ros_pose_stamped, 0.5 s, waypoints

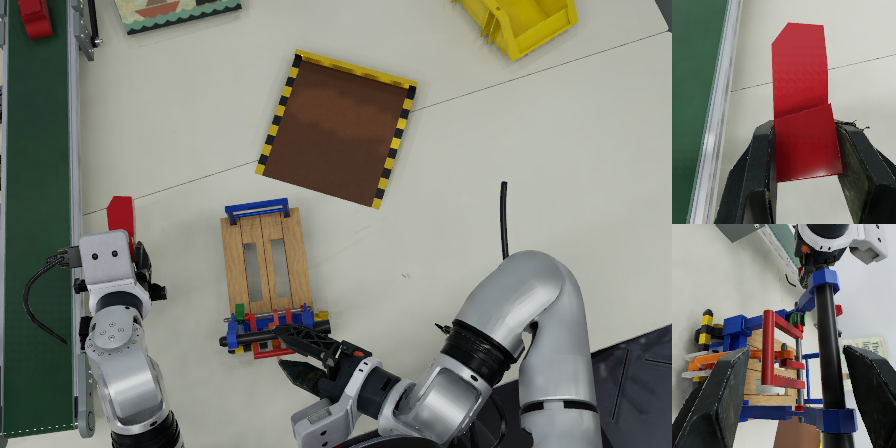R 229 42 151, 70 66 -29, 45 -9 89, 54. L 412 186 103, 82 -9 -57, -16 -99 -7, 28. Camera 78 37 947, 32 -11 -94, -33 -94 0
right_pose: {position: {x: 0.2292, y: 0.0416, z: 0.1509}, orientation: {x: 0.454, y: 0.663, z: 0.582, w: 0.128}}
right_gripper: {position: 0.0536}
left_pose: {position: {x: 0.4119, y: 0.1860, z: 0.1034}, orientation: {x: 0.881, y: -0.086, z: 0.464, w: 0.007}}
left_gripper: {position: 0.0282}

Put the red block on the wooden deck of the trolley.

right_pose: {position: {x: 0.2291, y: 0.0417, z: 0.1510}, orientation: {x: 0.456, y: 0.662, z: 0.581, w: 0.126}}
right_gripper: {position: 0.0548}
left_pose: {position: {x: 0.3925, y: 0.1467, z: 0.1773}, orientation: {x: 0.855, y: -0.270, z: 0.433, w: 0.092}}
left_gripper: {position: 0.0000}
